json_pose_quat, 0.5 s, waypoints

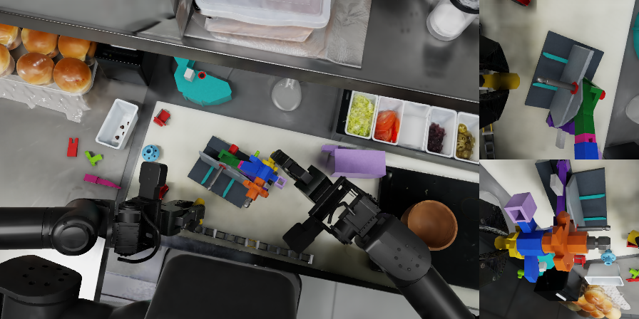R 387 -43 232, 47 64 -61, 19 60 77, 19. L 242 125 137, 37 -34 -87, -5 -94 34, 23. Camera 153 -9 1110, 23 6 -97, 23 -97 0
{"right": {"position": [0.387, -0.043, 0.232], "rotation": [0.183, 0.190, 0.877, 0.402], "gripper": 0.019}, "left": {"position": [0.242, 0.125, 0.137], "rotation": [0.177, 0.966, 0.007, 0.190], "gripper": 0.023}}

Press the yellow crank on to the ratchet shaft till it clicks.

{"right": {"rotation": [0.182, 0.190, 0.877, 0.401], "gripper": 0.004}, "left": {"position": [0.240, 0.046, 0.163], "rotation": [0.351, 0.881, 0.083, 0.305], "gripper": 0.009}}
